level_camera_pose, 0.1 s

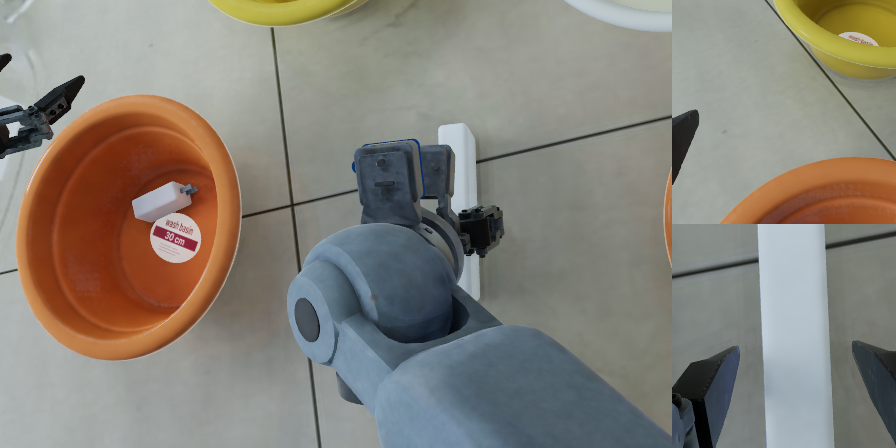R -132 674 134, 1 94 35, 100 0 -1, 59. L -496 481 274, 29 57 76, 93 1 -37, 101. Camera 716, -36 92 18, 93 37 0
R467669283501594535600500499059 L376620319529557576593501463101

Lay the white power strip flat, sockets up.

R467669283500594535600500500054
